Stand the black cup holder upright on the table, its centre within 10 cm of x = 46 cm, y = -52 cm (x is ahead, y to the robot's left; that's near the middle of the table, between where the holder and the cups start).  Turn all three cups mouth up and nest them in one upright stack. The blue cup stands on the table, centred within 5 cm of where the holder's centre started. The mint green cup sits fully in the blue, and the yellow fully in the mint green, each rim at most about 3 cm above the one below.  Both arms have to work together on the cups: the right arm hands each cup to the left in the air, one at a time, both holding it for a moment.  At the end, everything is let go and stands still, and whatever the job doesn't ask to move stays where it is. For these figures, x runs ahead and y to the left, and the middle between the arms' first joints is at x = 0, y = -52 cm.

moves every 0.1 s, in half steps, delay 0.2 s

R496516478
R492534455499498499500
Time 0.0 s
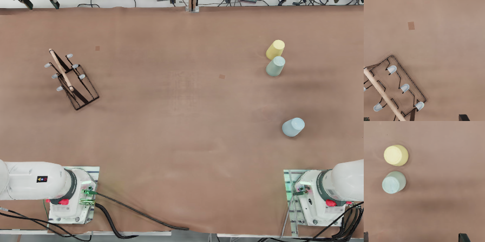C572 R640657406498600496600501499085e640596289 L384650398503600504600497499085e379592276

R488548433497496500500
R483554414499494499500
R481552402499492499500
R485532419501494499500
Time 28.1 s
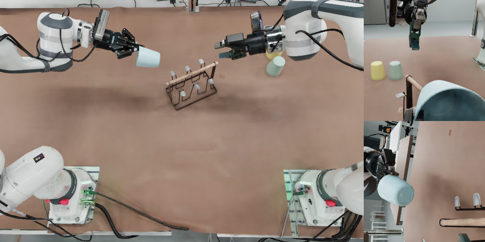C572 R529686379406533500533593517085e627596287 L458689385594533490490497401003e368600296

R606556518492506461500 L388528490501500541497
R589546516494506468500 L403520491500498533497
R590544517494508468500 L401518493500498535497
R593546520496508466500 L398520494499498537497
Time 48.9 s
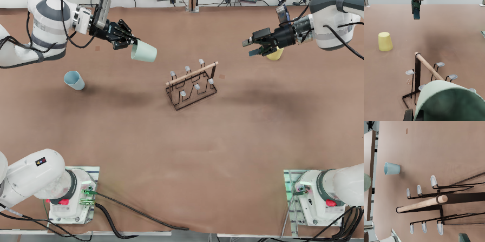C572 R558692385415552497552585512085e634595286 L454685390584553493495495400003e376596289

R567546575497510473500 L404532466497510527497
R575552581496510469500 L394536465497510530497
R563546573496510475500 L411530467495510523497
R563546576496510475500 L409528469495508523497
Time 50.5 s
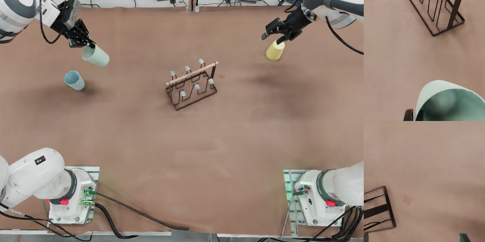C572 R589707406452588498587547511085e633600297 L405693393546589494499494400003e376594283

R563550573501510472500 L405532471493508526497
R572554576501510469500 L394534474492508530497
R559548569502510474500 L411532473493508523497
R559552569500510473500 L411536476493508523497
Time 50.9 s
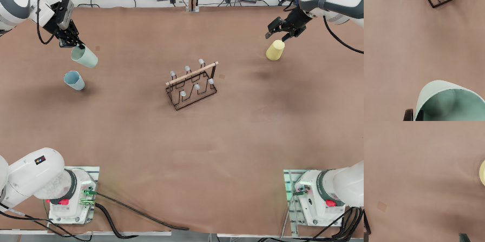C572 R597711411464593498593536511085e632603301 L393695394535594494500494400003e375594283

R561554569501508472500 L407544478491508524497
R567558572503508467500 L397552477492508530497
R557552565503508473500 L415550477491508522497
R555560564501508472500 L422566478491508522497
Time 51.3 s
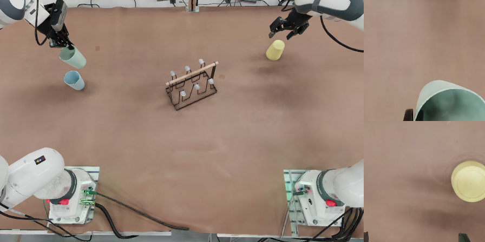C572 R604715416476597498597524510085e631606306 L381696394522597495501494400003e374594283

R554566563501508472500 L424580477490508523497
R555570561501508472500 L424590477488510525497
R550568558503508473500 L434588475487510520497
R539564552505508480500 L453586474488510513497
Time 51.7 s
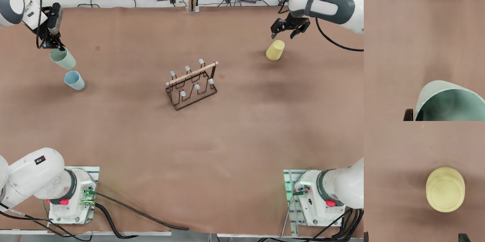C572 R610721421489599498599511510085e628610311 L370700395509600495503495400003e373595284

R530558544504508487500 L470582473489510506497
R524552536504508490500 L480576471490510505497
R524546533504508493500 L486570468489510503497
R523540531504508493500 L487562467489510503497
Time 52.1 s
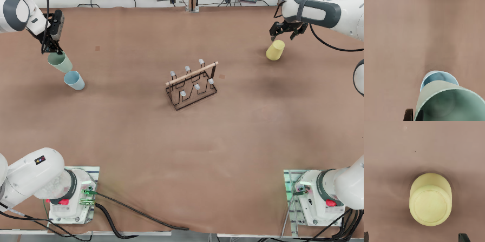C572 R613728423496600498599504510085e626614315 L364708396502600495503495400003e371596288

R523538531504506493500 L487558467489510503497
R523536531505506494500 L486556468489510503497
R523536531505506494500 L486558468489508503497
R521538530505506494500 L486558468489508503497
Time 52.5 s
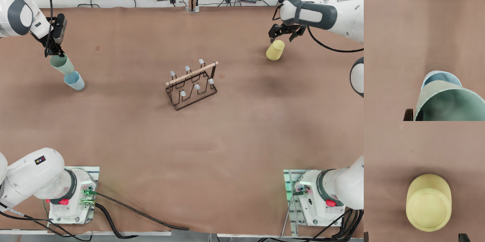C572 R613731424497600497599504510085e626615316 L364712396502600495503495400003e370597289

R521534527504506493500 L489552468489510503497
R521530527503506494500 L489548468489510503497
R521524527503506494500 L489542468490510502497
R521522527504506496500 L489538468490510502497
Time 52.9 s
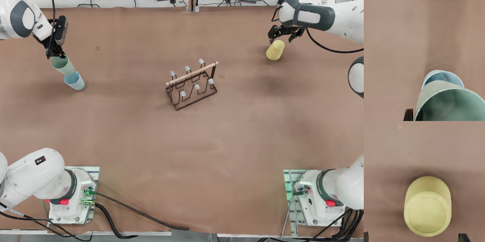C572 R613734424497600498599503510085e625616317 L363714396501600495504495400003e369597290

R521520527504506496500 L488538465489510501497
R521520527504506496500 L488538465487510502497
R518520525504506496500 L490534469489510501497
R511516518503504497500 L495522479492508500497
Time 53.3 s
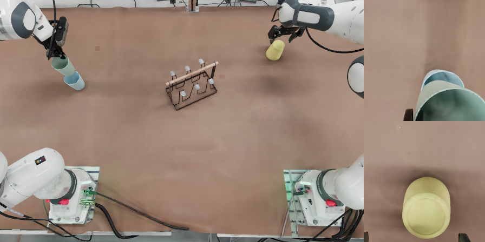C572 R614734425497600498600503509085e625617317 L363715396501600495504495400003e369597290

R503510511 L497510489496506499497
R499502504 L498498496
R497496500 L500494497
R498492496 L500492500
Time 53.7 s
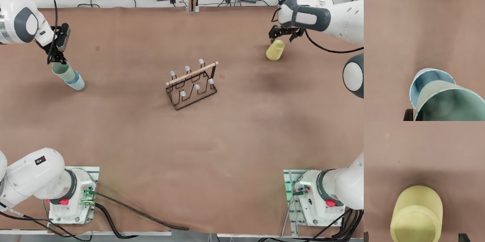C572 R616737428499600500600501507085e625619320 L362720392500600490501490400003e368598292

R500494494 L500492500
R501496493 L500492500
R501496493 L500492500
R501496493 L500492500
R501496493 L501494499
R501496493 L501496499
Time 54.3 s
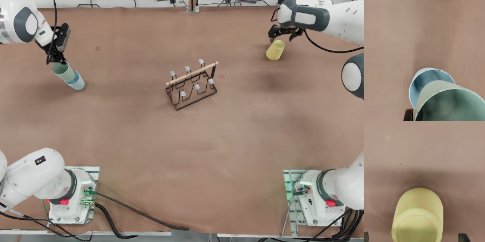C572 R616737429499600500600501507085e624620320 L362720392500599490499490401003e368598292

R501496493
R501496493
R501496493
R501496493
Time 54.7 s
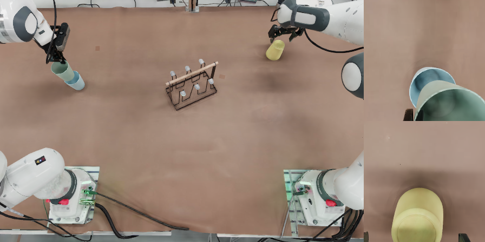C572 R616737429499600500600501507085e624620320 L362719392500600490499490400003e368598292

R501498493
R501500493
R500500494
hold
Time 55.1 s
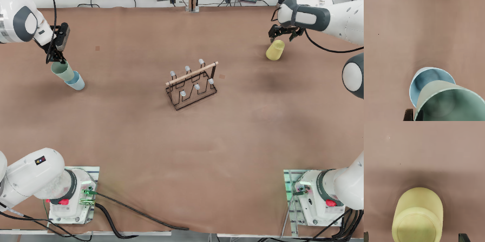C572 R616736428499600500600501507085e624619320 L362719392500600490499490400003e368598292

hold
hold
hold
hold
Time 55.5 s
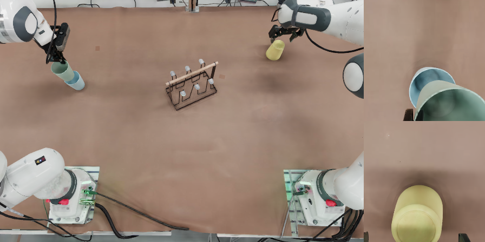C572 R616736428499600500600501507085e625619319 L362719392500599490499490401003e368598292

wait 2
R499514501 L503512503
R497528506 L504524504500500497497
R499542507 L506536505501500496497
R498554511 L506546511503500494497
R497564516 L505554515503500494497
R497570519 L504560517
R498570520 L501562517
